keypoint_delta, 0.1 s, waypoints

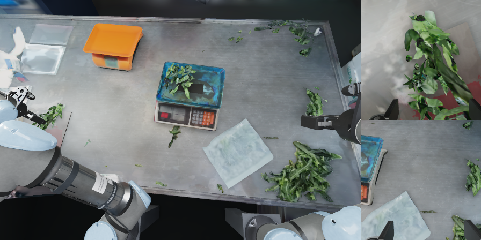R 362 523 192, 2 88 47, 100 -1 -2, 88. L -780 859 342, 1 100 -1, 89 -1 -46, 87. Camera 942, -6 93 35, 100 6 0

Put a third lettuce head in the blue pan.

L496502499499500500499499500
